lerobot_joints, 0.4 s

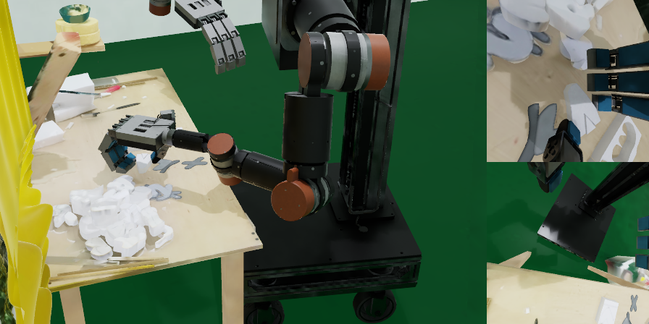R joints 159 -68 7 82 -29 59 -87, 281 -170 148, -5 -13 -99, -9 -99 13, 139, tips -101 -33 150, -163 -199 128, -133 -217 127, -103 -233 125. L joints -95 -68 -51 99 -132 9 -65, 528 212 13, 4 0 -100, 100 -1 4, 23, tips -100 65 136, -96 110 133, -62 113 122, -35 125 114. Torso joints 440. Base. Camera 475 1849 1107, -11 -82 -56, -99 13 0
{"right_j1.pos": 158.6, "right_j2.pos": -67.6, "right_j3.pos": 6.8, "right_j4.pos": 81.8, "right_j5.pos": -29.4, "right_j6.pos": 59.4, "right_j7.pos": -86.6, "right_grip.pos": 98, "right_thumb_x.pos": -101.5, "right_thumb_y.pos": -33.1, "right_thumb_z.pos": 149.6, "right_index_x.pos": -162.7, "right_index_y.pos": -199.0, "right_index_z.pos": 128.1, "right_middle_x.pos": -133.0, "right_middle_y.pos": -216.5, "right_middle_z.pos": 126.5, "right_ring_x.pos": -103.0, "right_ring_y.pos": -233.3, "right_ring_z.pos": 125.1, "left_j1.pos": -95.2, "left_j2.pos": -68.4, "left_j3.pos": -50.8, "left_j4.pos": 99.2, "left_j5.pos": -131.9, "left_j6.pos": 9.0, "left_j7.pos": -65.5, "left_grip.pos": 16, "left_thumb_x.pos": -100.0, "left_thumb_y.pos": 65.4, "left_thumb_z.pos": 135.7, "left_index_x.pos": -96.1, "left_index_y.pos": 110.4, "left_index_z.pos": 132.6, "left_middle_x.pos": -62.5, "left_middle_y.pos": 113.2, "left_middle_z.pos": 122.1, "left_ring_x.pos": -34.7, "left_ring_y.pos": 124.6, "left_ring_z.pos": 113.6, "t1.pos": 439.6, "forward.pos": 0.0, "left.pos": 0.0, "turn_left.pos": 0.0}

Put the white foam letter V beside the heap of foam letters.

{"right_j1.pos": 158.6, "right_j2.pos": -67.6, "right_j3.pos": 6.8, "right_j4.pos": 81.8, "right_j5.pos": -29.4, "right_j6.pos": 59.4, "right_j7.pos": -86.6, "right_grip.pos": 100, "right_thumb_x.pos": -101.6, "right_thumb_y.pos": -33.7, "right_thumb_z.pos": 149.4, "right_index_x.pos": -163.1, "right_index_y.pos": -199.5, "right_index_z.pos": 127.8, "right_middle_x.pos": -132.5, "right_middle_y.pos": -215.9, "right_middle_z.pos": 127.0, "right_ring_x.pos": -102.6, "right_ring_y.pos": -232.7, "right_ring_z.pos": 125.5, "left_j1.pos": -99.1, "left_j2.pos": -65.5, "left_j3.pos": -46.0, "left_j4.pos": 100.7, "left_j5.pos": -131.2, "left_j6.pos": 13.7, "left_j7.pos": -70.4, "left_grip.pos": 15, "left_thumb_x.pos": -99.7, "left_thumb_y.pos": 65.8, "left_thumb_z.pos": 135.4, "left_index_x.pos": -95.8, "left_index_y.pos": 110.0, "left_index_z.pos": 132.4, "left_middle_x.pos": -62.5, "left_middle_y.pos": 113.2, "left_middle_z.pos": 122.1, "left_ring_x.pos": -34.7, "left_ring_y.pos": 124.6, "left_ring_z.pos": 113.6, "t1.pos": 439.6, "forward.pos": 0.0, "left.pos": 0.1, "turn_left.pos": 0.0}
